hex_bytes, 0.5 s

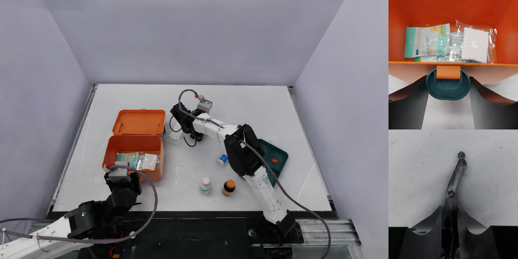R 51 819 563, 40 66 64, 87 -5 -49, 16. L -228 733 278, -1 33 94, 100 -2 2, 49. Camera 839, 1 83 56, 100 -2 0

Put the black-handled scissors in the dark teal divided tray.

7FABC676B7BD7F4825FFF800800800800800800F08
